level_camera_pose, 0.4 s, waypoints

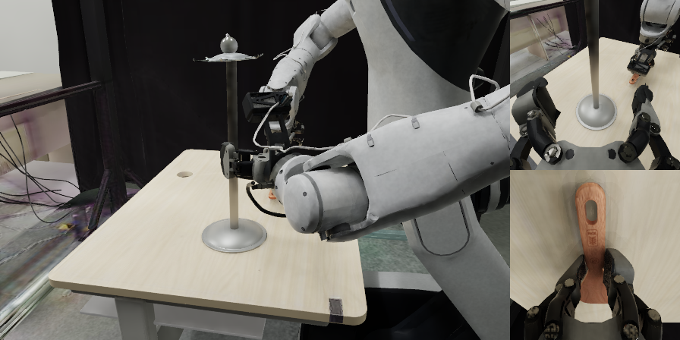R 63 431 982, 0 100 -3, -97 1 25, 23. L -5 220 644, -40 6 91, 92 1 40, 101. Camera 450, 0 36 93, 100 0 0
R516608495500600497403501525023 L499555411460506591592501540101

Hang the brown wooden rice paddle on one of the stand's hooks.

R511575494491588453403502523000 L499555411460506591592501540102
